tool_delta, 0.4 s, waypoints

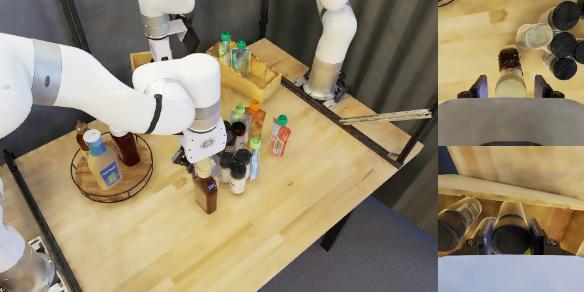R -183 766 926, 0 100 0, 37 0 -93, 42. L -37 697 504, -1 100 0, 87 0 49, 60. Camera 890, 0 78 63, 100 0 0

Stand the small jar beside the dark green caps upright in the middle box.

R500501506500500500486 L501500501500500500501
